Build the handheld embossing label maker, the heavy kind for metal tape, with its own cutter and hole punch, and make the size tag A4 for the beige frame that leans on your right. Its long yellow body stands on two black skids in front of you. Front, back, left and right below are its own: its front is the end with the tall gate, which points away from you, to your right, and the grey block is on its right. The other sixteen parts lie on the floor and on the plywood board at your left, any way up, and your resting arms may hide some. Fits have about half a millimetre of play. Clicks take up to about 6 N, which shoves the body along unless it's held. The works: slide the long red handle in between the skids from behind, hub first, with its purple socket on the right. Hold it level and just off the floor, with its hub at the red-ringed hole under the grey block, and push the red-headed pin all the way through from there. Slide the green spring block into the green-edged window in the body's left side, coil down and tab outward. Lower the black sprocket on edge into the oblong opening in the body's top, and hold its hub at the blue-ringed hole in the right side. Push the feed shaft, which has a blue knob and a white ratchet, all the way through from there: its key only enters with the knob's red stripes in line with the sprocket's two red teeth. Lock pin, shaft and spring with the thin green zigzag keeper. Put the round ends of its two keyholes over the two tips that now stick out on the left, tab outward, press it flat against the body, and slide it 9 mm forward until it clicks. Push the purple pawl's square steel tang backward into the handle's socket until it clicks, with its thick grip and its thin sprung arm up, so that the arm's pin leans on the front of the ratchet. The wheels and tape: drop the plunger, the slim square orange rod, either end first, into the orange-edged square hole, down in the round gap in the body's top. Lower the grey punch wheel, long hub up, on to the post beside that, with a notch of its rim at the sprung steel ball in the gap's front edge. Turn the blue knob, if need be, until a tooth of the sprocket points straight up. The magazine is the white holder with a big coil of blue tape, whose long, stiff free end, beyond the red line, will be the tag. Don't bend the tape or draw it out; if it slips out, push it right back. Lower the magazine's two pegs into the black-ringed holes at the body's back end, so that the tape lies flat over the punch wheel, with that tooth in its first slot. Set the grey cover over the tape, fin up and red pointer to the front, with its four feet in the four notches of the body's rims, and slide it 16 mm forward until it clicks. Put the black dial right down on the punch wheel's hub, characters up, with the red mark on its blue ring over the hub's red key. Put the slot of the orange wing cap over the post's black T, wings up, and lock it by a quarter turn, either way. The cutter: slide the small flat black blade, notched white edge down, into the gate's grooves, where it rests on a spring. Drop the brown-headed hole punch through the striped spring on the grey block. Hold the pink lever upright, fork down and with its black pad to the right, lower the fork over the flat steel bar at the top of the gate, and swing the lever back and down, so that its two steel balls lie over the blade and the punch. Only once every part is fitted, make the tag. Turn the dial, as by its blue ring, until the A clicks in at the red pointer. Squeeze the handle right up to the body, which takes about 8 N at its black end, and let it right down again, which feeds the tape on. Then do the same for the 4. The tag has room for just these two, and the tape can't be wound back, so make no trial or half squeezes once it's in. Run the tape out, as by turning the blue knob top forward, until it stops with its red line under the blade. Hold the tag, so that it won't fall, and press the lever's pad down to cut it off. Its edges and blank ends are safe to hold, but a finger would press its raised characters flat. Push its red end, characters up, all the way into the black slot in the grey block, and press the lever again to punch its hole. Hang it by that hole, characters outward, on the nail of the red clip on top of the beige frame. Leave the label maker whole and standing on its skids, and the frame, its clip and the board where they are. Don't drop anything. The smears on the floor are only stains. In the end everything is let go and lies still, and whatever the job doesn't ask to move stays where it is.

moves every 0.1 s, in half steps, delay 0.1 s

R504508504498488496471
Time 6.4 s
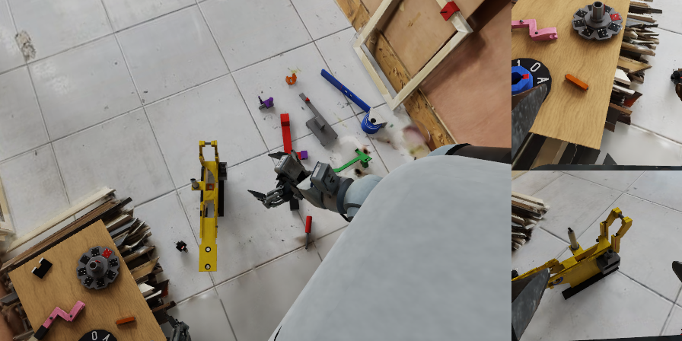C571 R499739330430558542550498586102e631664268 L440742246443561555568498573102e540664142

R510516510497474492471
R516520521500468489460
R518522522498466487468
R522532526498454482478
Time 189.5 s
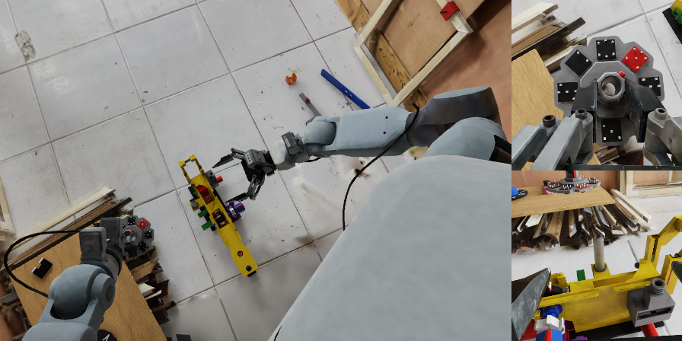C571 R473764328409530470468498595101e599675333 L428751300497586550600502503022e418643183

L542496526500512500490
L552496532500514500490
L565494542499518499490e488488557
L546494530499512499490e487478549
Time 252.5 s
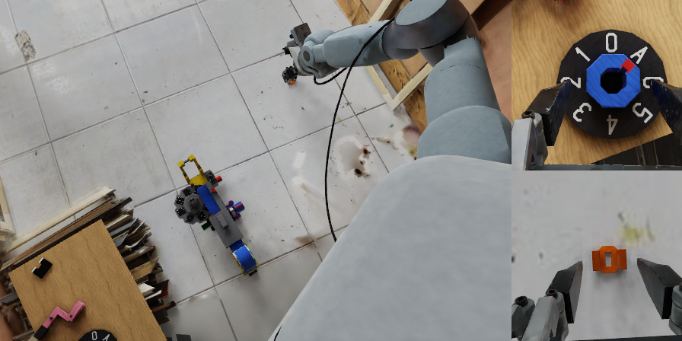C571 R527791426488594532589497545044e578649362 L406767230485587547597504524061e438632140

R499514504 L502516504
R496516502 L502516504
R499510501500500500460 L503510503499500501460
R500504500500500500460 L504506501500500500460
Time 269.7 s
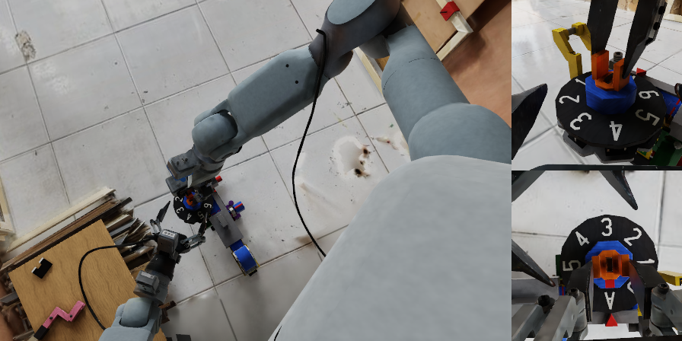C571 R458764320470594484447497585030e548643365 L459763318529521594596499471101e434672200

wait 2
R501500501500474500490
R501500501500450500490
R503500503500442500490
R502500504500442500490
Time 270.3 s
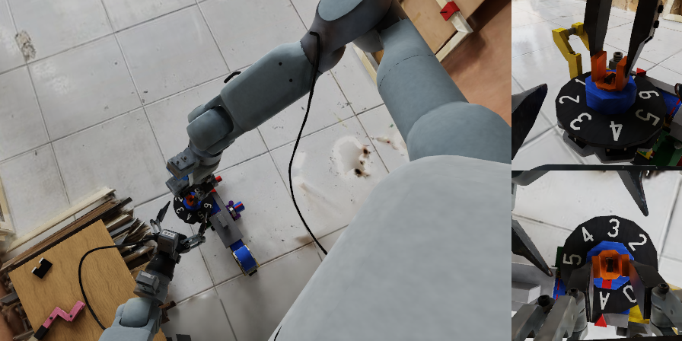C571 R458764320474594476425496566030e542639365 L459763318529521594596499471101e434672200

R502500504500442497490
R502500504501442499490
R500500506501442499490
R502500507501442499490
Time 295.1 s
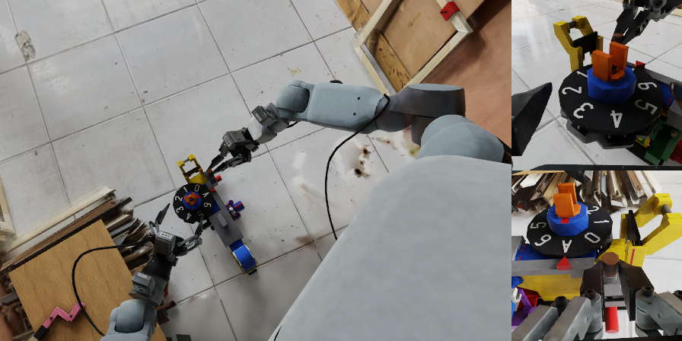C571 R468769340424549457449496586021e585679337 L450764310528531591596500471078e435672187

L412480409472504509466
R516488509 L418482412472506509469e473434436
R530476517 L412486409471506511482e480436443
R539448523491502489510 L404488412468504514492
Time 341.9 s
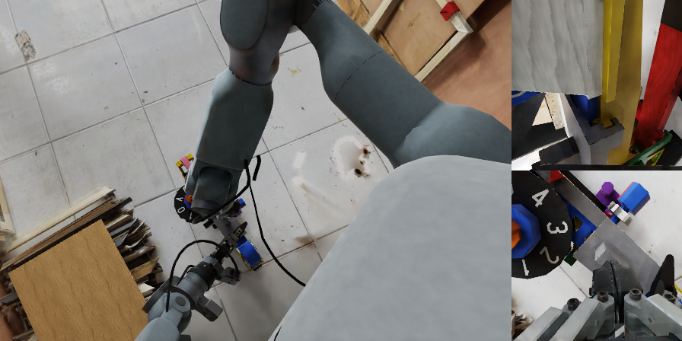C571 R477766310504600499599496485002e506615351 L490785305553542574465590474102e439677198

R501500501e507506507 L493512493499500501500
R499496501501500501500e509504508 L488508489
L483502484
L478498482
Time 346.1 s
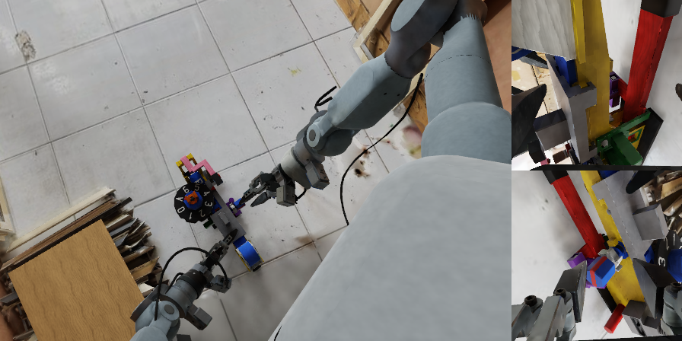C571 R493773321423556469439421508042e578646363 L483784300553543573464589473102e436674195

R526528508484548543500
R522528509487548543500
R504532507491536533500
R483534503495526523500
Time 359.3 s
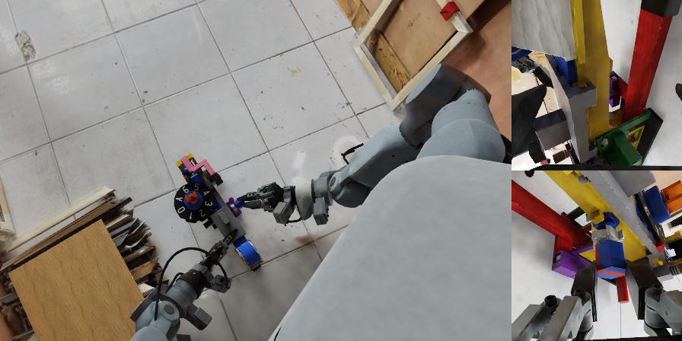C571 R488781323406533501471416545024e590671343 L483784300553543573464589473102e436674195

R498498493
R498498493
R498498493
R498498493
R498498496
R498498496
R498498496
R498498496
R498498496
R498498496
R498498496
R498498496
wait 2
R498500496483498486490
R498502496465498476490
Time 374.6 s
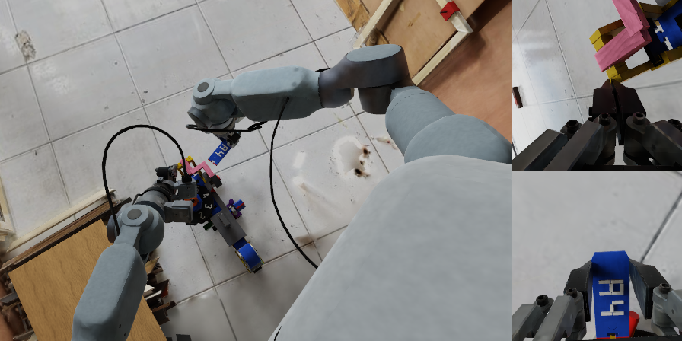C571 R482781365507600504574498433031e560672348 L448761343508569572502572431002e430667211

R523506426494542503490 L508516488
R490502441497518503490 L508516488
R481496471500506503490 L508516488
R494500480 L508516488
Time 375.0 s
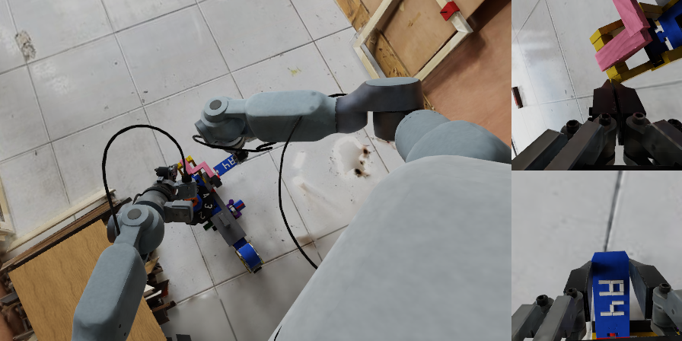C571 R484782354507600502560497420031e567680340 L448761343508569572502572431002e430667211

L508516488
L508516488
L508516488
L508516488
L508516488
L508516488
L508516488
R497502497 L508516488
R496504496501498501490 L508516488
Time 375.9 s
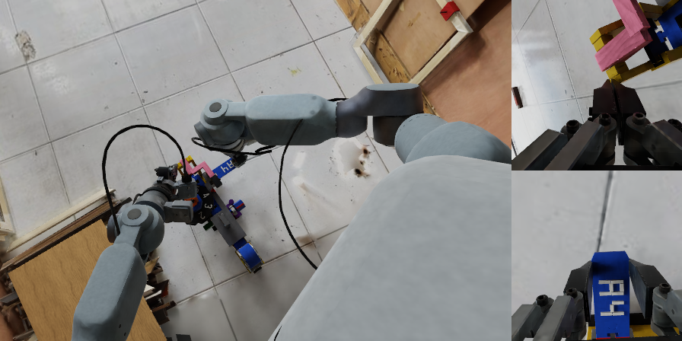C571 R484782354506600502559497420031e567681339 L448761343508569572502572431002e430667211

R491504492 L508516488
R488502489 L508516488
R487500491e492516482 L508516488
R490500493e494516480 L508516488
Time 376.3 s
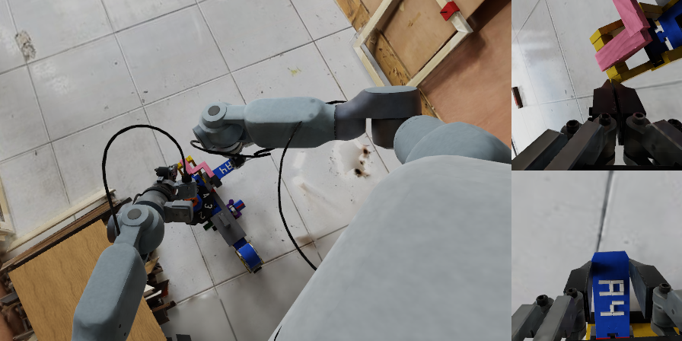C571 R482782353506600503560499420031e566682338 L448761343508569572502572431002e430667211

R490502490 L508516488
R487502488 L508516488
R485502486 L508516488
R485500486 L508516488
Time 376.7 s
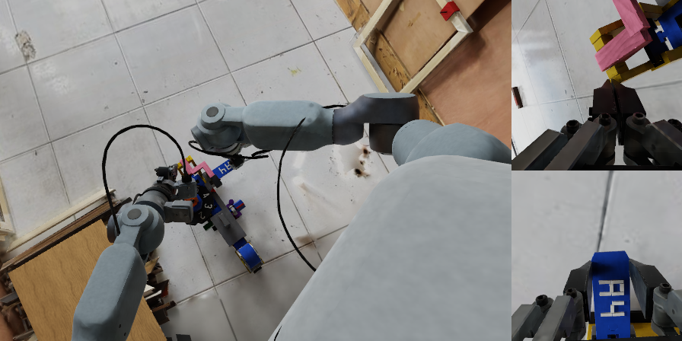C571 R482783353507600503559498419032e565684335 L448761343508569572502572431002e430667211

R487498488e494508489 L508516488
R487498488e494508489 L508516488
R487498488 L508516488
R490498490 L508516488
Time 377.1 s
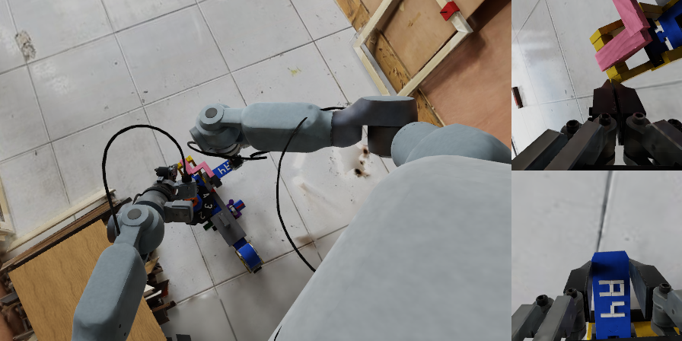C571 R482783353507600503559498419031e565685334 L448761343508569572502572431002e430667211

R490498490 L508516488
R490500490 L508516488
R494500495 L508516488
R497500497 L508516488
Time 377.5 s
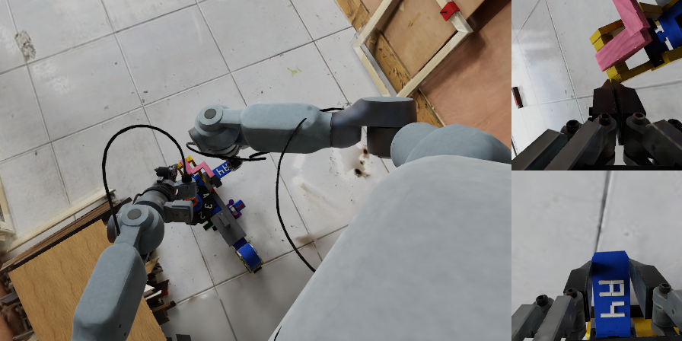C571 R481783352506600502560498420031e564685334 L448761343508569572502572431002e430667211

L508516488
L508516488
L508516488
L508516488
R493500493 L508516488
R490500490501502499490 L508516488
R487500491503502497490 L508516488
R484500488 L508516488
R484498485 L508516488
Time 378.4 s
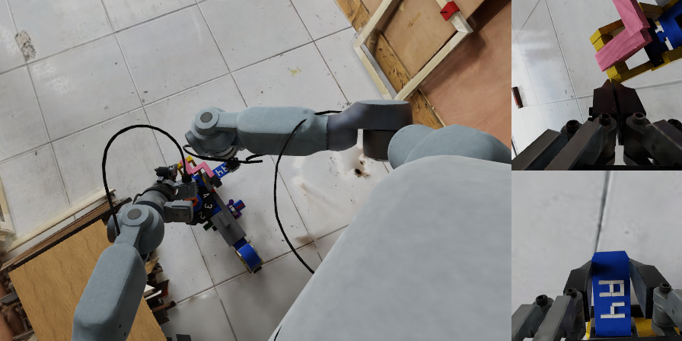C571 R480783351508600504559498419032e562686332 L448761343508569572502572431002e430667211

R484496485 L508516488
R484496485 L508516488
R485496486 L508516488
R490498490 L510516490
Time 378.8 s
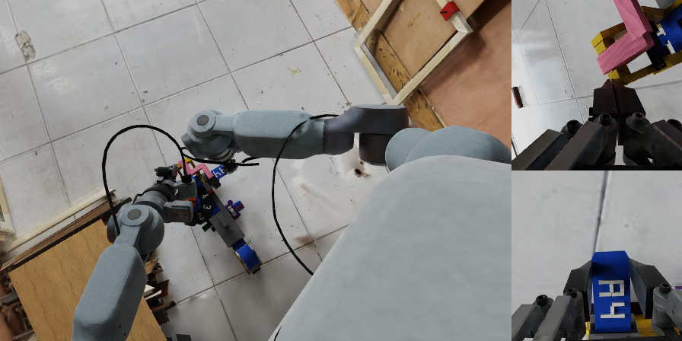C571 R478783350508600504559498419032e561687331 L448761343507569572502572431001e430667211

R491498492 L510516490
R493498493 L508516488
R493498493 L508516488
R493498493 L510516490
R493498493 L510516490
R493498493 L508516488
R493498493500500500490 L508516488
R494496495503500497490 L510516490
R494498495504500496490 L510516490
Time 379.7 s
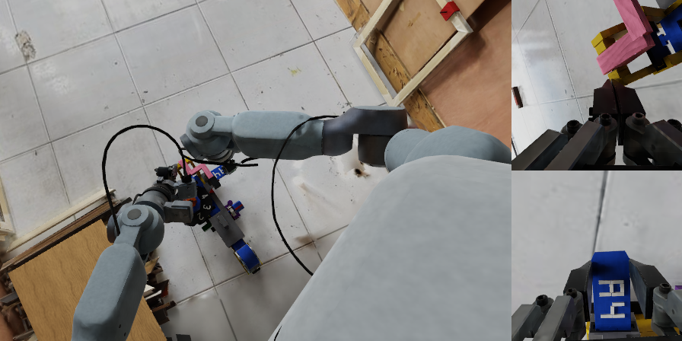C571 R478782350510599505559499419032e560688329 L448761343507569572502572431001e430667211

R498500496505502494490 L508516488
R498500496 L508516488
R497500494 L510516490
R494500495 L510516490
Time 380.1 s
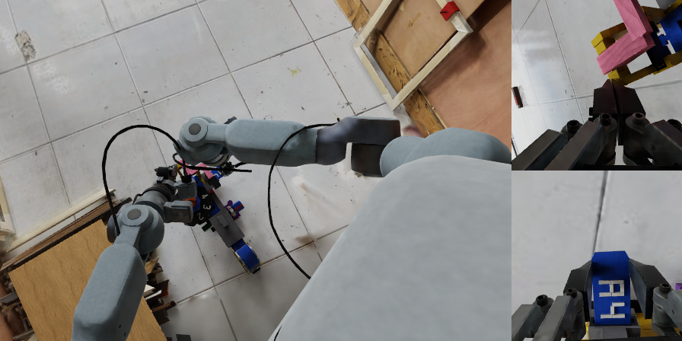C571 R477782349512599508559499419032e557690326 L448761343507569572502572431001e430667211

R491500492499500501490 L508516488
R493500493e497508483 L508516488
R493500493e498508484 L510516490
R494500492 L510516490
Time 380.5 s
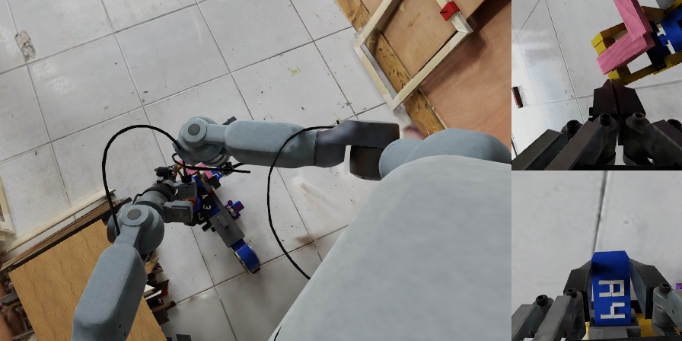C571 R477782349512599508558499419032e557691324 L448761343507569572502572431001e430667211

R494500492 L508516488
R493500493 L508516488
R493500493 L510516490
R493500493 L510516490
R493500493 L508516488
R494500495 L508496488
R497500497 L508476488499500499500
R500500500 L536476482
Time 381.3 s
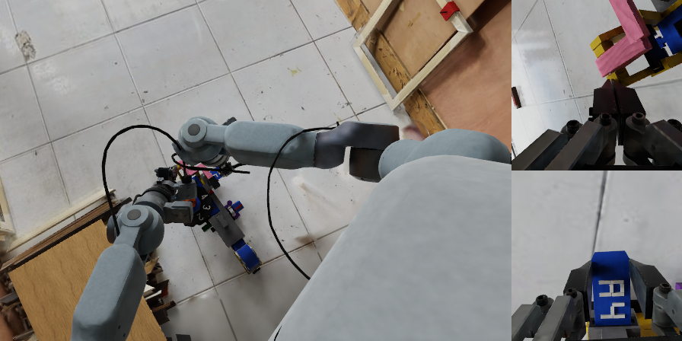C571 R476782348512599507559499419032e557691323 L448760341507570571502571429002e430667209

R506500505 L563480480
R506500505e499508483 L560492483
R507500507501502499490e499510480 L563502480
R506500508 L563504474
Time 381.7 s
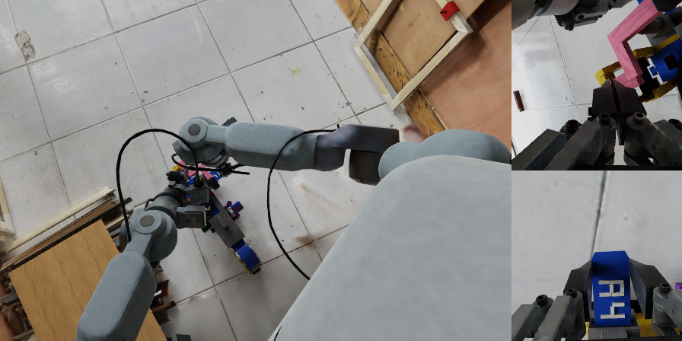C571 R476782348512599507559499419032e557692322 L456757338507570572502572430002e429667206

R506500508 L569504474
R506500508 L573502475
R506500508 L567502475
R506500508e500506486 L567502475
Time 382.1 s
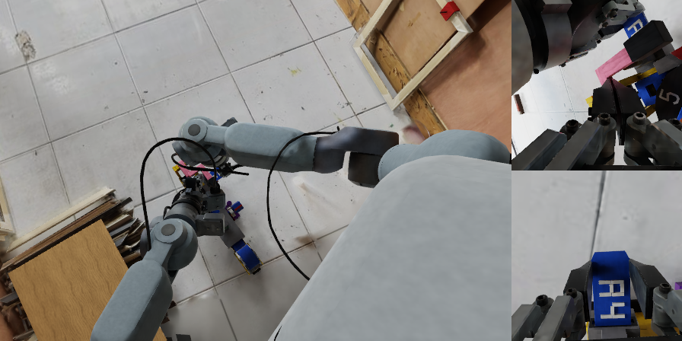C571 R476782348512599507559499419032e557693320 L468757333507570572502572430002e431669204

R506500508e499508483 L543514483
R502500504 L518526492
R502500504 L508534494
R503500506 L510534495
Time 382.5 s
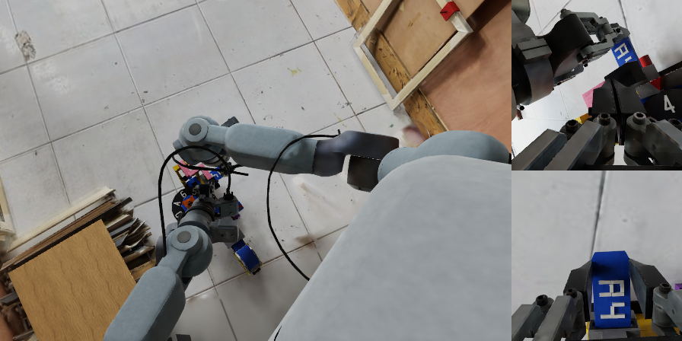C571 R477782349512599507558499419032e556693319 L472760331507570571502571430002e432671204

R503500506 L508530494
R502500504 L507528493
R502500504e497506486 L507520493
R502500504e497506483 L504524490
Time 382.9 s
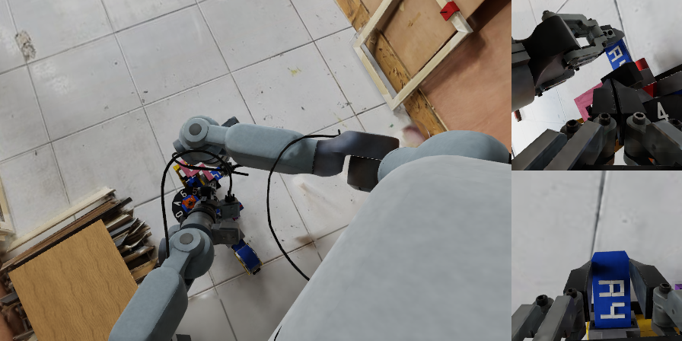C571 R477782349512599507559499419032e556693318 L473764332508569572502573431002e434672204

L502528486
L501530484
L499534483494498500500e502500507
L498540482492498500505e502502507
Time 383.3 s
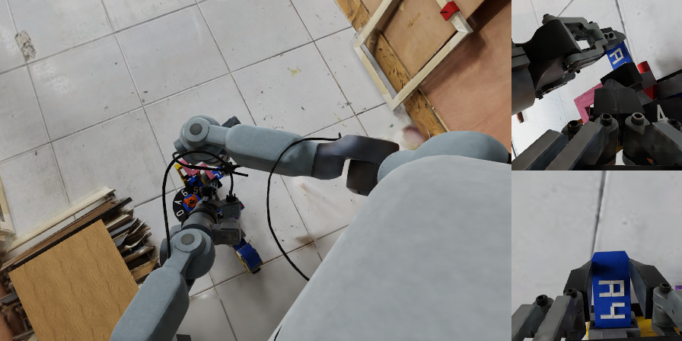C571 R478782349512599507558499419032e556694317 L474764332508567574503574432000e434673204

L494542478490500502505
R496498499 L491540475490500502505
R496496499 L489538473490498502506
R496496499 L489538473492498503506
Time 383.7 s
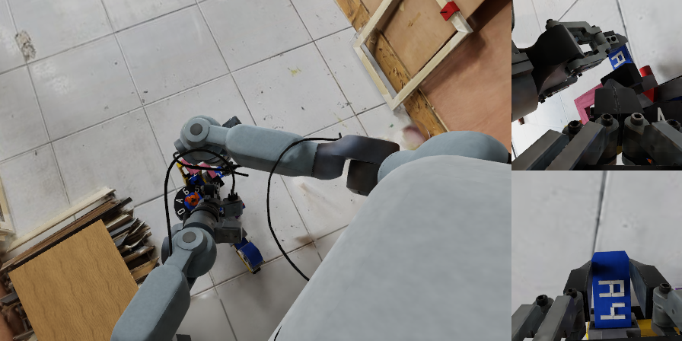C571 R478783350513599507558499419032e556694317 L475764333509567573502574432000e434673206

R496498499 L489538473492498503505
R496498499 L488538472490498502505
R496496499 L488538472492498500506
R496496499 L489538473492498500506
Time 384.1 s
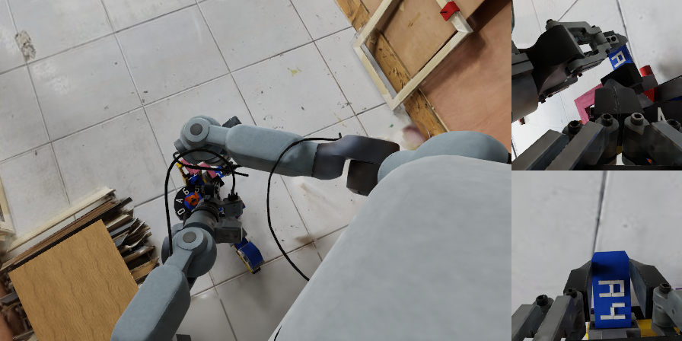C571 R478783350513599508558499419032e556694317 L475764333509567574502574432000e434673206

R496498499 L488538472490498502505
R494498497 L489536473490498502505
R494496497 L492534476493498502506
R496496499 L492532476493498502506
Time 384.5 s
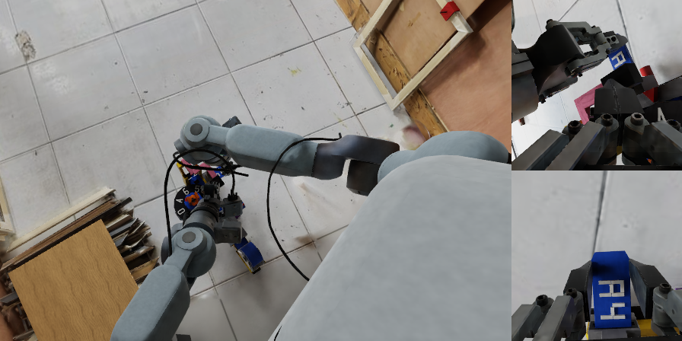C571 R478783350513599508558499419032e556694317 L475764333510567574502574432000e434673206

R496498499 L494532478493498502505
R496498499 L495530479493498502505
R496496499 L495528482494498500506
R496496499 L497526483494498500506
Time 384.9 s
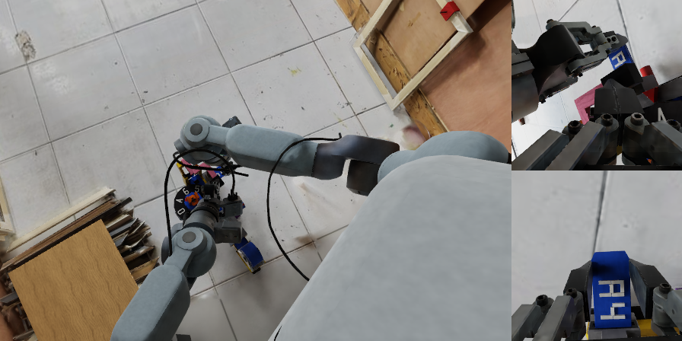C571 R478783350513599508558499419032e556694317 L475764333509567574502574433000e434673206

R494498497 L497524483494498500505
R494498497 L498524482494500500505
R496496499 L498526482494500500506
R496496499 L497526483494498500506
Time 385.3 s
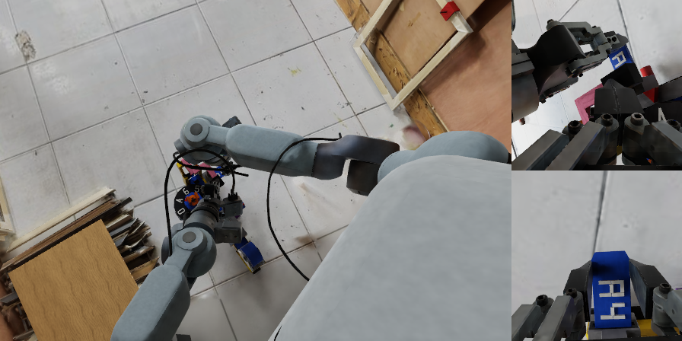C571 R478783350513599508558499419032e556694317 L475764333509567574502574433000e434673206

R496498499 L497526483494498500505
R494498497 L498526482494498500505
R494496497 L498526482494498500506
R496496499 L498526482494500500506
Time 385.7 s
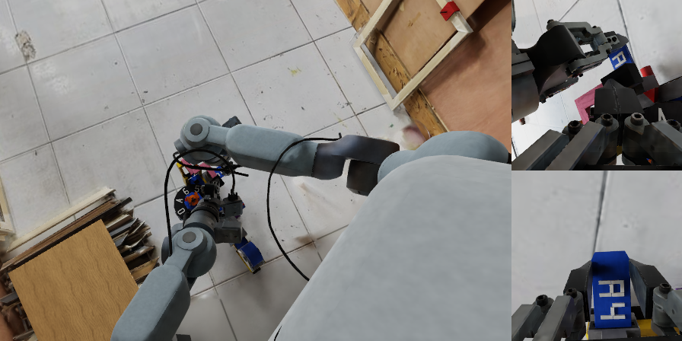C571 R478783350513599508558499419032e556694317 L475764333509567574502574433000e434673206

R496498499 L498526482494500500505
R494498497 L498526482494500500505
R494496497 L501526482494500500506
R496496499 L501526482494500500506
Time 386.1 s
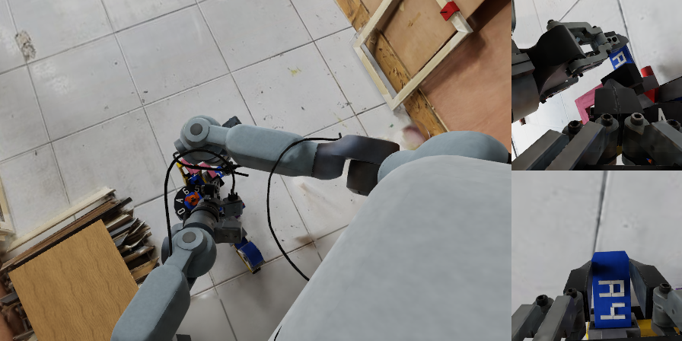C571 R478783350513599508558499419032e556694317 L475764333509567574502574433000e434673206

R496498499 L501526482494500500505
R494498497 L501526482494500500505
R494496497 L501526482494500500506
R496496499 L501526482494500500506
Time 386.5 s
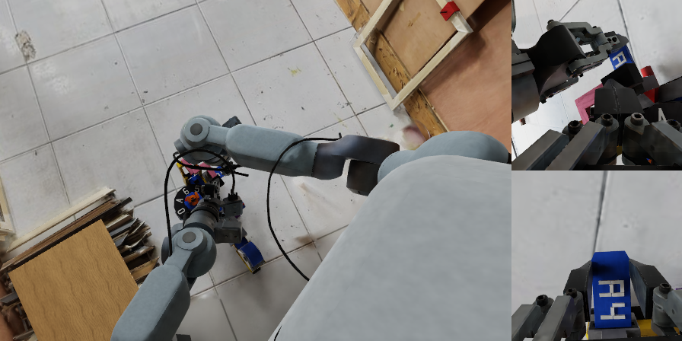C571 R478783350513599508558499419032e556694317 L475764334509567574502574433000e434673206

R496498499 L501526482494500500505
R494498497 L499526480494500500505
R494496497 L499526480494500500506
R496496499 L499528480494500500506
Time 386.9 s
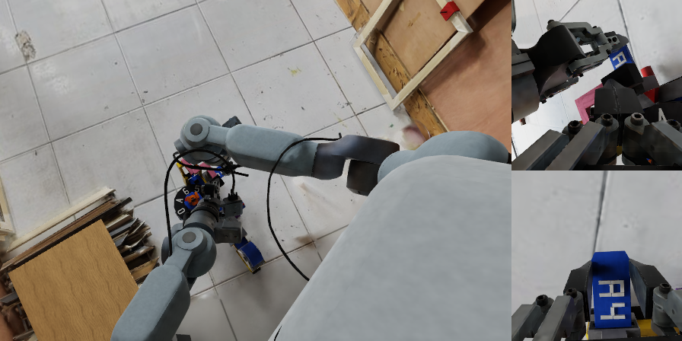C571 R478783350513599508558499419032e556694317 L475764334510567574502574433000e434673206

R496498499 L499532477493500502505
R494498497 L498534476492498500505
R494496497 L499536475492498500506
R494496497 L499534475492498500506
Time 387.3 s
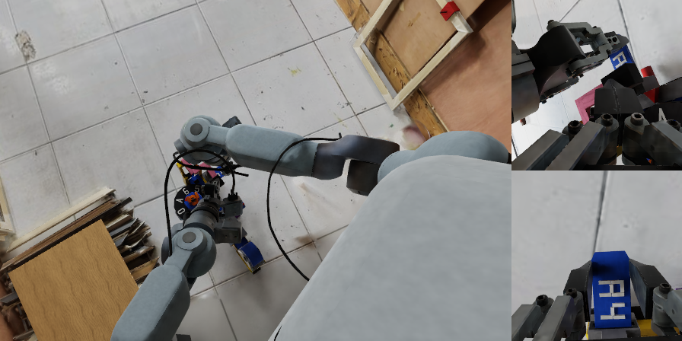C571 R478783350513599508558499419032e556694317 L475764334509567574502574433000e434673206

R494498497 L499534475492500500505
R494498497 L499534475492500500505
R494498497 L499534475492500500506
R494496497 L499534475492500500506
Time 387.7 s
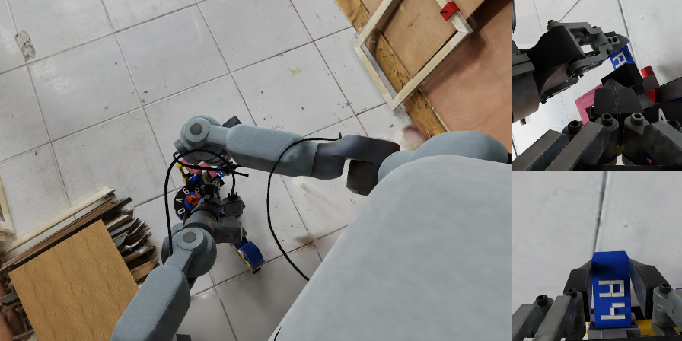C571 R478783350513599508558499419032e556694317 L475764334509567574502574433000e434673206

R494496497 L499534475492500500505
R496498499 L499534475492500500505
R496498499 L499534475492500500506
R494498497 L499530477492498500506
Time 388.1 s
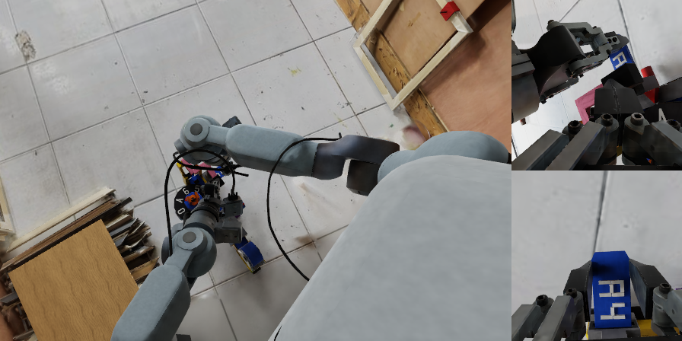C571 R478783350513599508558499419032e556694317 L475764334509567574502574433000e434673206

R494498497 L498524482492498500505
R496498499 L498520484492498500505
R496498499 L498516487493498502506
R496498499 L500512492493498502506
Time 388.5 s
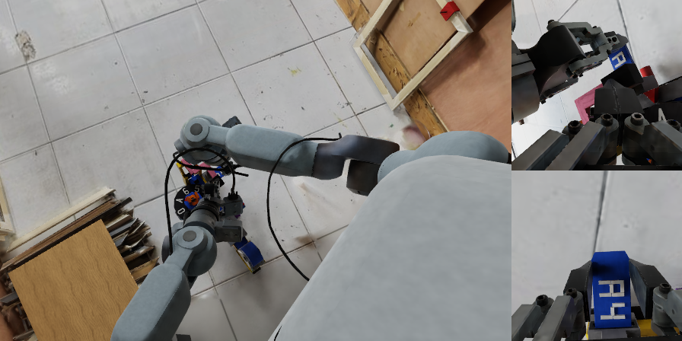C571 R478783350513599508558499419032e556694317 L475764334509568573503573432000e434673206

R496496499 L500508494494498500505
R496496499 L498504496496498502505
R497498497 L499500499497498500506
L498498496497500500506
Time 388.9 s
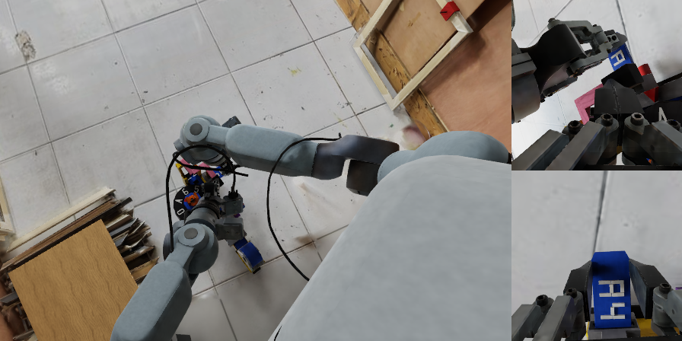C571 R478782349512599507558499419032e556694317 L475763334507569572503572430000e434672207

L498494493497500500505
L498492490500500500505
R503500503 L500490492500502500505
L497488494
